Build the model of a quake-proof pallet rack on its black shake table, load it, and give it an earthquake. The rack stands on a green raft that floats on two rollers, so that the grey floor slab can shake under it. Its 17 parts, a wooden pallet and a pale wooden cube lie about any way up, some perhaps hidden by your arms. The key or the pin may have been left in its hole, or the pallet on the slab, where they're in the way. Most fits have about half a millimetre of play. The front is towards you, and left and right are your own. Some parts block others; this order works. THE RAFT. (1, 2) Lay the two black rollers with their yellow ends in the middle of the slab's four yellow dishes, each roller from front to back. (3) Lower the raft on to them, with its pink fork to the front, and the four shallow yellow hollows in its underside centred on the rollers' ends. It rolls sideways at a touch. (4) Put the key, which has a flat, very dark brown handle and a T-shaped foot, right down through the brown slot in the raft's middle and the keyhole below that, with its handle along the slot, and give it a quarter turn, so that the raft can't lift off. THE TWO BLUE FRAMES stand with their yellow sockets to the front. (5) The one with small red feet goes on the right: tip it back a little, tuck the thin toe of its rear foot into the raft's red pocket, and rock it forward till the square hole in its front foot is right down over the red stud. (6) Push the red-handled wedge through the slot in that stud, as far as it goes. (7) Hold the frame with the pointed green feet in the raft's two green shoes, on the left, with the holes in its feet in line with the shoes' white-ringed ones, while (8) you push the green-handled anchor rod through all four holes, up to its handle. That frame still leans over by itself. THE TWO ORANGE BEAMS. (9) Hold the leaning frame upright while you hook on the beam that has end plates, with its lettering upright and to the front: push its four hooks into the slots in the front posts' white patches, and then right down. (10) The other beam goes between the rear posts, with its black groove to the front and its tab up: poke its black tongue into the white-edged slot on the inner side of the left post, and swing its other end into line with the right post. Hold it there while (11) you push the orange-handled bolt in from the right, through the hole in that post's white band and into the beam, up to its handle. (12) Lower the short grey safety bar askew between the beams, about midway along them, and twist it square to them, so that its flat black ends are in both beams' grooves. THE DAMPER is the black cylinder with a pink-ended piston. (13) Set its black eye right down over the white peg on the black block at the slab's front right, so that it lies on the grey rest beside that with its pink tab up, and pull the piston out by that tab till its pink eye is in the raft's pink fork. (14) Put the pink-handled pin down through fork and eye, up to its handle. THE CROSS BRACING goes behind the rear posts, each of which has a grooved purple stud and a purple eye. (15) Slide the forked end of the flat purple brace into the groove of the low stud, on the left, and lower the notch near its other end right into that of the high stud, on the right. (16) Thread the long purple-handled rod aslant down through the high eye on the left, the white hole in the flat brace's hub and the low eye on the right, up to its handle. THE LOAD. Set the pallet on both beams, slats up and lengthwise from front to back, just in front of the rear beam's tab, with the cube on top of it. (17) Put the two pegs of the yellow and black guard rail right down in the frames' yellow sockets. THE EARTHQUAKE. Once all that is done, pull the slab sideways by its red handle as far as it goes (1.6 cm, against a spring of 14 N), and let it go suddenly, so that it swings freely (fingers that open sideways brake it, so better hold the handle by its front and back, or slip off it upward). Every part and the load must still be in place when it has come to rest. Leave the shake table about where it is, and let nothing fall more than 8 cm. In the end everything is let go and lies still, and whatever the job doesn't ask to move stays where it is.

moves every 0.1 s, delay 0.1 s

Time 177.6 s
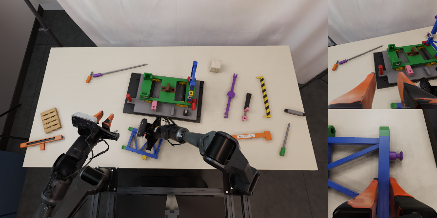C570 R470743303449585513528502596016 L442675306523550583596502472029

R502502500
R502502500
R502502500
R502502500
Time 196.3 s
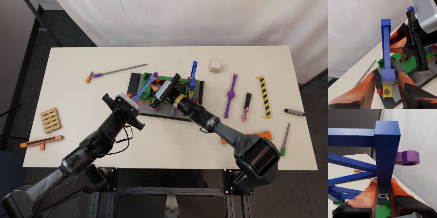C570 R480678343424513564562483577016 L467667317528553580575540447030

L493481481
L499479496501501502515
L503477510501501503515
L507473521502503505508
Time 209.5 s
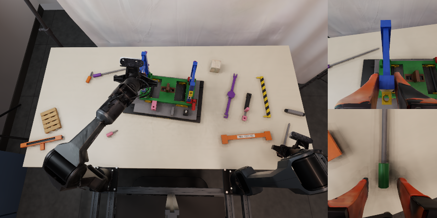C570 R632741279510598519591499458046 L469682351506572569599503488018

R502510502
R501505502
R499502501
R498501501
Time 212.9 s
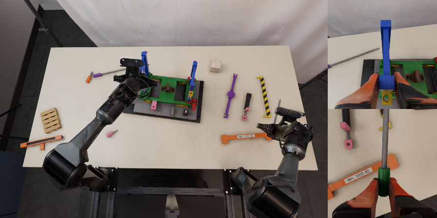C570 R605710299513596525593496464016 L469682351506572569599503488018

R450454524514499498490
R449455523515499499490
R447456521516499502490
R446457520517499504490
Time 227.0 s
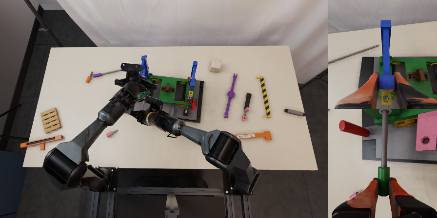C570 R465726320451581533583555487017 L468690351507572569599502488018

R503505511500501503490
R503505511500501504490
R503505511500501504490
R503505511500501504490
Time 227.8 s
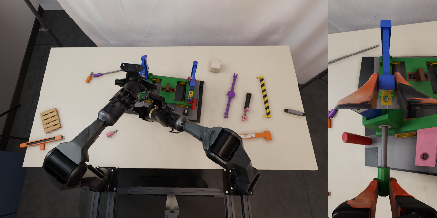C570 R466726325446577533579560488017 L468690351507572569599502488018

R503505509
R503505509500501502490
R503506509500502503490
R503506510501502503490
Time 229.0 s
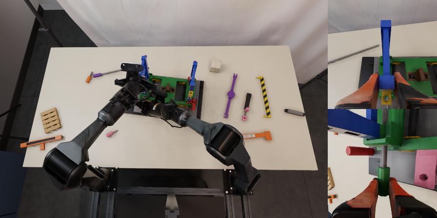C570 R466725331440573534574566489017 L468690351507572569599502488018

R503505510
R504506509500501502490
R503505509
R503505509500501502490
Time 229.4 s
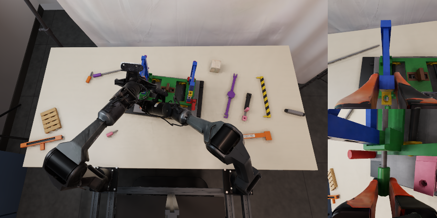C570 R466725333438570534572569489017 L468690351507572569599502488018

R502504509500501502490
R501503509500501503490
R501502510500501503490
R501502510500501503490
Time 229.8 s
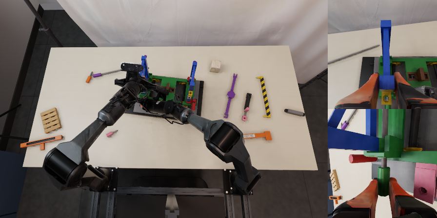C570 R467725335436569534570571489017 L468690351507572569599502488018

R501502510
R501502511500501502490
R502501511
R504500512501502500490
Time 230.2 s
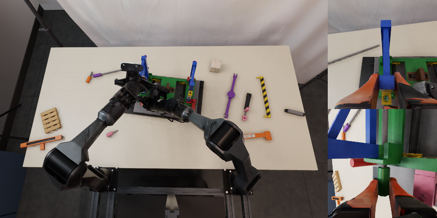C570 R467725337434567534568572489017 L468690351507572569599502488018

R506500512
R505500511
R505500511
R505500511
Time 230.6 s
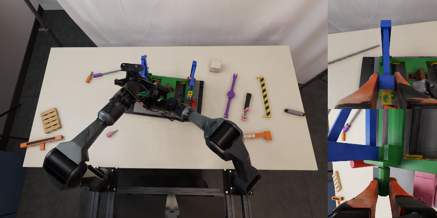C570 R467725338434567534569572489017 L468690351507572569599502488018

R505500511
R505500511
R505500511
R505500510
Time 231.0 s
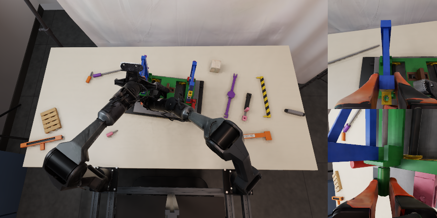C570 R467725338434567534569572489017 L468690351507572569599502488018

R504500507
R503500507
R503500507
R501501502500500500490
R499501497499499500490
R499501497499499500514
R499501498499499500514
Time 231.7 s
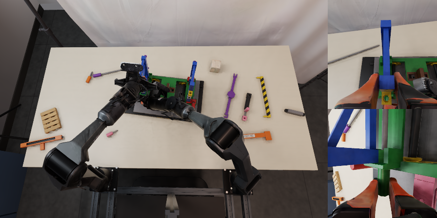C570 R467725339434567534568572489018 L468690351507572569599502488018

R499501498499499500511
R496504492
R494506487498497499500
R494506486498497499500
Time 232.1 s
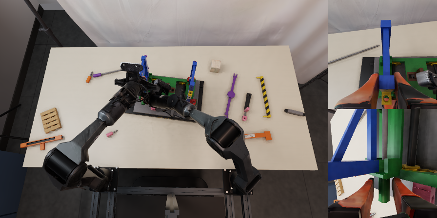C570 R469724342434566536567573489029 L468690351507572569599502488018

R494505487498497499500
R496505489
R498505492
R499504494
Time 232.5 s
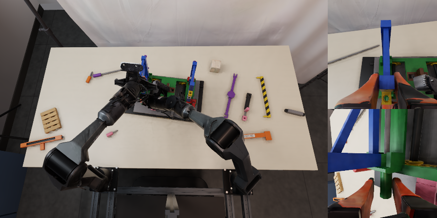C570 R467725340434567534568573490029 L468690351507572569599502488018

R501503497
R501502498
hold
hold
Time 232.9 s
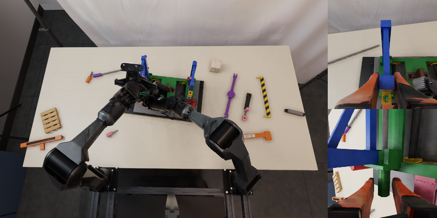C570 R467725339434567534568572489029 L468690351507572569599502488018

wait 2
L498497499501501497490
L496495499500501495490
L495496499500501494490
L494496500500501494490
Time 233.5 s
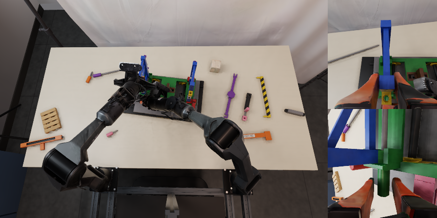C570 R467726339434568534569572489029 L467690351509572568599499488018

L495496500501501494490
L494497500501501494490
L495496500501501494490
L495496500501502495490
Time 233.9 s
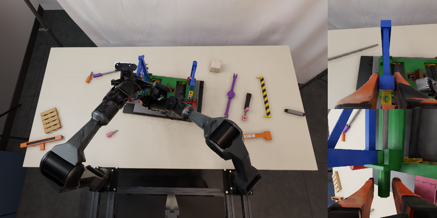C570 R467726339434568534569572490029 L465690351513572568599493488018

L495499501500501496490
L495502502500501497490
L497501501
hold
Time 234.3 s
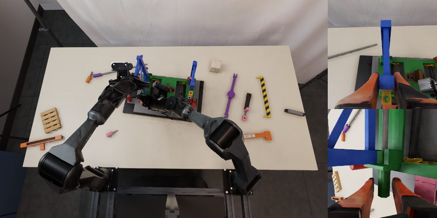C570 R467726339434568534569572490029 L464690352516572567599489488018

hold
hold
L500501500501501500514
L499501500501501500514
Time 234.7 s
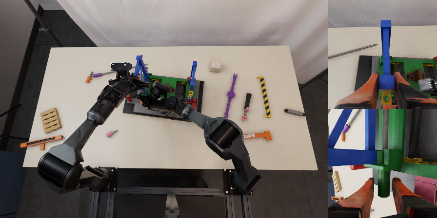C570 R467726339434568534569572490029 L463690352517572567599488488018

L500500500500500500511
L501498501
L502497501
L501497501
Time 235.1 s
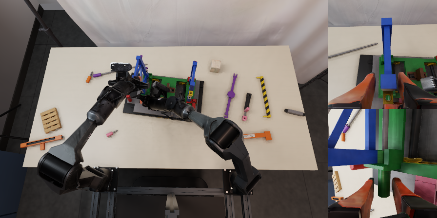C570 R467726339434568534569572490029 L463691351517573567599489487030

L501497501
L501497501
L501498501
hold
hold
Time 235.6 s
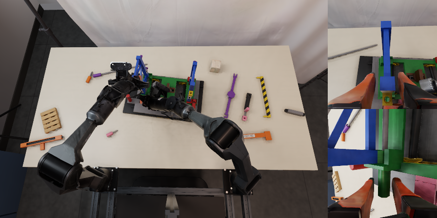C570 R467726339434568534569572490029 L463690352517572567599489487030

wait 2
R507494499 L499498492499501501500
R514489497500501500500 L498494485498501501500
R521481494 L496485478
R524473492 L495480472
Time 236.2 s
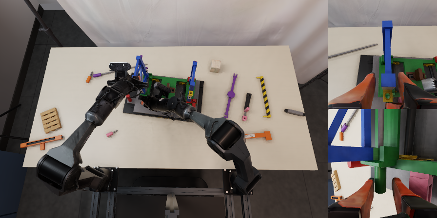C570 R470725337435568533569571488029 L462688350516573567599488488030

R524477488503495497500 L488480465500503502500
R524484484505490494500 L482484460502504503500
R529496476507481487520 L477488453506507504500
R535503470508474482520 L474491449509509505500
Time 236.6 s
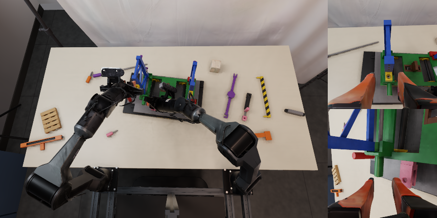C570 R477719333435570531572569495034 L458681339518571568598489486030

R541508467509469478510 L473493447511509505500
R546511467509467477500 L473493448513509504500
R550513469509467476500 L476494452513507503500
R553514471508468475500 L478496456512506503500
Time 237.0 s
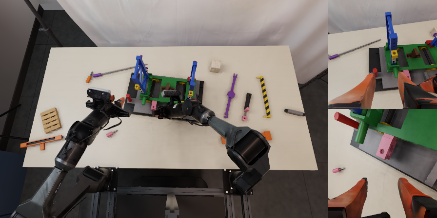C570 R490722321445582515582551526048 L449678321521564574597496476030

R557514474507469475500 L482498464510504502500
R560514476506470475500 L485501469508502501500
R563513479505471475500 L490501478506501501500
R564513481504471474500 L493501485506501500500
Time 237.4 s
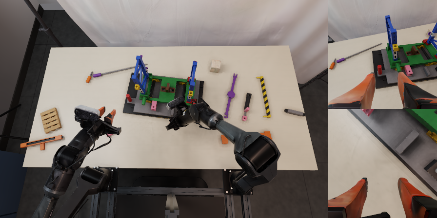C570 R508727312465594505578526557048 L443675309524554581596500472030

R566512484503472474500 L496501492504501500500
R568511485502473474500 L498502497
R569509487500474474500
R569508488499474473500
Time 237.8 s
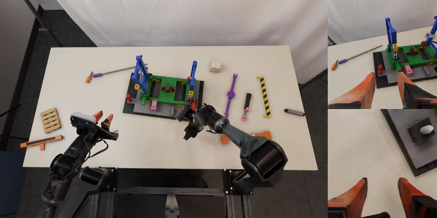C570 R526731306488599500563507577048 L441675306524551583596501471030

R570507490498474473500
R570505491497475473500
R569504492495475473500
R568503492494475473500
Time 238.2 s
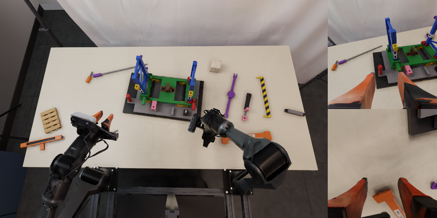C570 R550734301522598498535494594048 L441675306525550583596501471030

R562502493493476475500
R557502494492478477500
R546503497493481482500
R538505498494483485500
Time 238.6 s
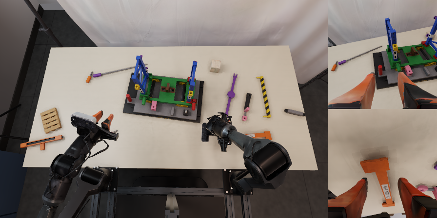C570 R567735299544590500511495599048 L441675306525550583596501471030

R526504501496488489500
R517503503498492493500
R509502504499495496500
R505502503500497498500
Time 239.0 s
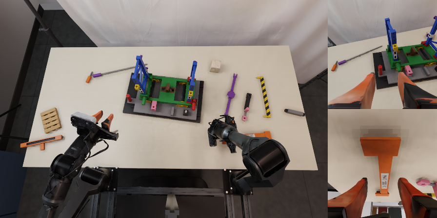C570 R577735298556583502495501600048 L441675306525550583596501471030

R503502502
R502502502
R501502501
R501503501
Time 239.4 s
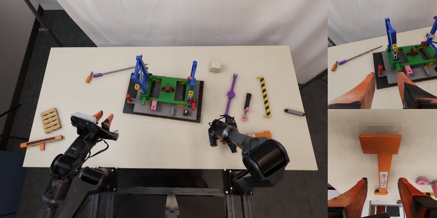C570 R578735298557582503494501600048 L441675306525550583596501471030

R501502501
hold
hold
hold
